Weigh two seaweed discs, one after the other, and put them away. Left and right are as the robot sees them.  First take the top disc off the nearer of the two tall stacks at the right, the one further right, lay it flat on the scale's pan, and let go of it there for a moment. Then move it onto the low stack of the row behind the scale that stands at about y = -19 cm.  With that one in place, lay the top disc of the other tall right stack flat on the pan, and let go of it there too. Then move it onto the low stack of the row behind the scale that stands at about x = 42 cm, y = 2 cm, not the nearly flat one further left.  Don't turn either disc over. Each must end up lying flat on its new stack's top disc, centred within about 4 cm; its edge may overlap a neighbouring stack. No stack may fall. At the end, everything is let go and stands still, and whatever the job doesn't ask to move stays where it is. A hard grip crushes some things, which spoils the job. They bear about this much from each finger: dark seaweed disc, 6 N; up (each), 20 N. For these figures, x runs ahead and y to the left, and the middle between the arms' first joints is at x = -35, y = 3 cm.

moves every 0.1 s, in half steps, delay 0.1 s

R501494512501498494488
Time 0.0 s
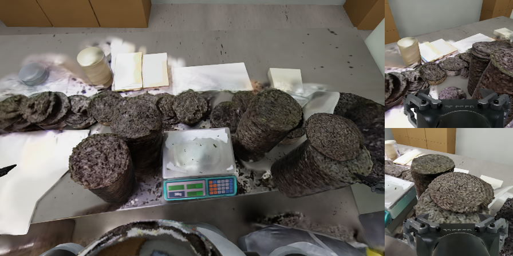C562 R638671304465560572590500544102e611639180 L345665313540559570587500450102e363638187

R505488526501496486488
R506474558501492470491
R508464580500490458500e540452542
R507462604495486448500e553438565
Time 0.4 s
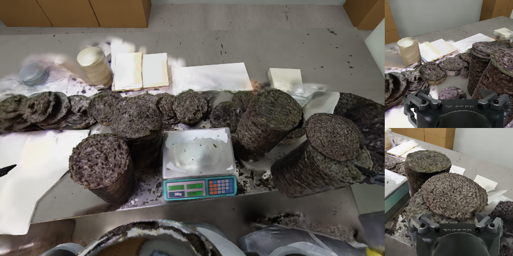C562 R640668312473564571588486546091e615636185 L345665313540559570587500450102e363638187

R510472616488484441500
R507480628480484442500
R509492632474486442500
R510502634471482451500
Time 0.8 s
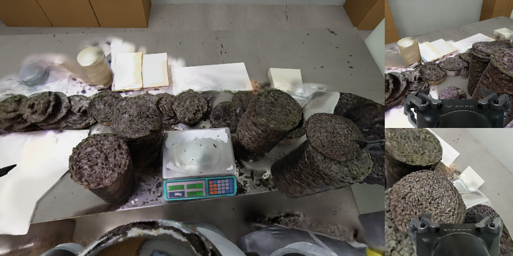C562 R645664336497579561571458557091e626624205 L345665313540559570587500450102e363638187

R507510628466482461500
R514520617469484473500
R513528609472484481500
R522540582476488486500
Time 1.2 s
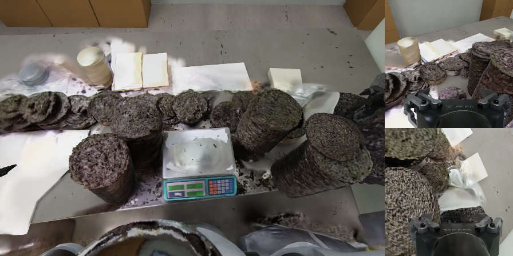C562 R646666361513589543549457575091e630614239 L345665313540559570587500450102e363638187

R515538571481488490500
R519530544487494493500
R511520529492496497500
R509510511
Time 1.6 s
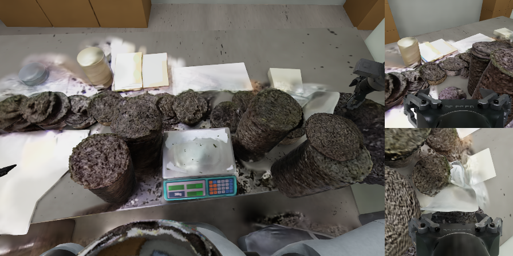C562 R649672374516593534540463584091e626610259 L345665313540559570587500450102e363638187

R504504502
R502502500
hold
hold
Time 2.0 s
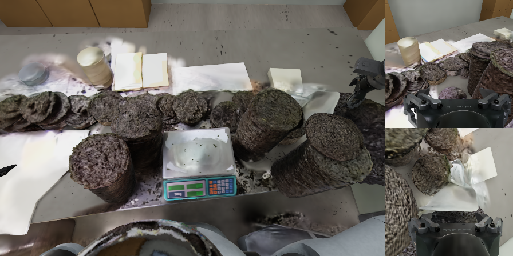C562 R650673375516593533540464584091e625610262 L345665313540559570587500450102e363638187

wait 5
R500524498
R500546498
R494538484
R490516477
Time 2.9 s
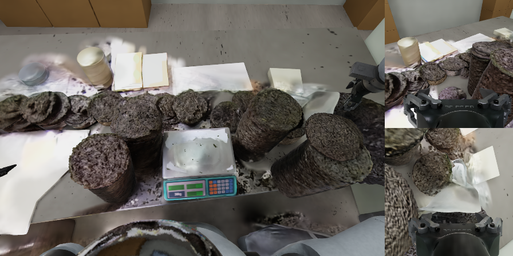C562 R649679374516593532540464584091e625611261 L345665313540559570587500450102e363638187

R483500472
R481498468
R480496464
R480494464
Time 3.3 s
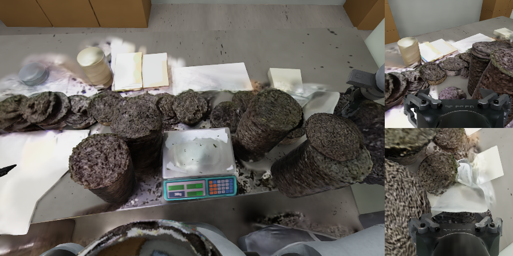C562 R646680368516593532540464584091e627612255 L345665313540559570587500450102e363638187

R480492464
R480492464
R480494462
R480496462e508494459
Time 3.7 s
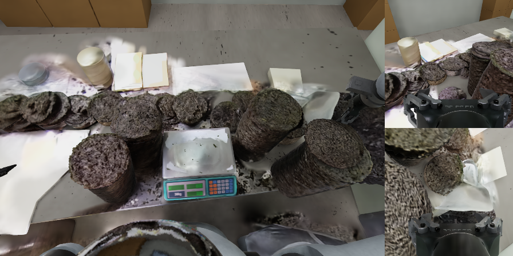C562 R643679360516593532540464584091e629613247 L345665313540559570587500450102e363638187

R480496462e506496459
R480496464
R480498462
R480500462
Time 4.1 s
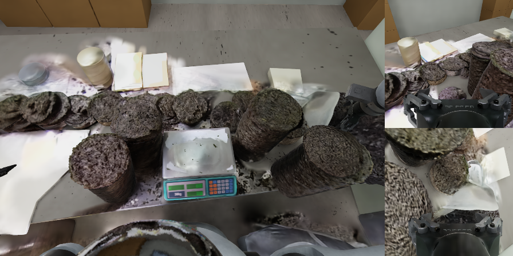C562 R640678354516593532540464584091e630613240 L345665313540559570587500450102e363638187

R478500462
R478498462
R483498474
R490498485
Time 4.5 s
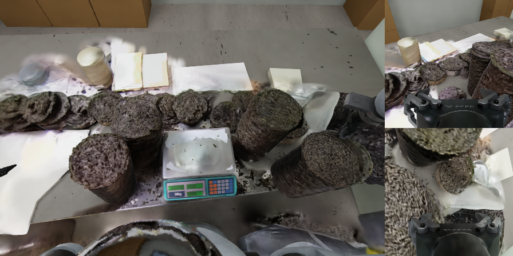C562 R636678346516593532540464584091e631615233 L345665313540559570587500450102e363638187

R493478489
R493460487
R491454487510498497500
R488462485516496494500
